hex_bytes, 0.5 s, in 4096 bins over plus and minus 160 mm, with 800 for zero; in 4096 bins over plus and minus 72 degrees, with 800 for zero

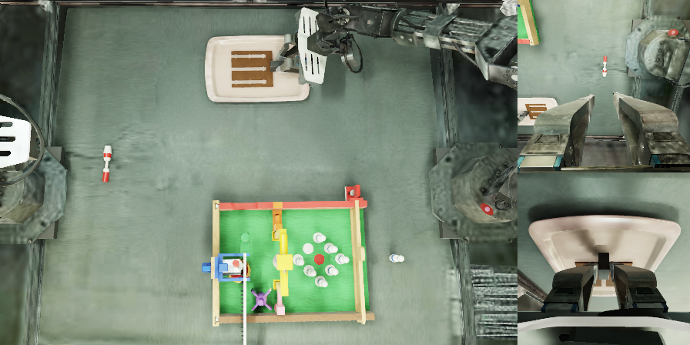R 59 832 390, -50 86 -1, 2 0 -100, 14. L -299 520 115, 1 100 1, -100 1 0, 20. Camera 858, 2 98 18, 100 -2 0

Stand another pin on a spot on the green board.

80F8018027FD7FD7F944F80080080080080080098C
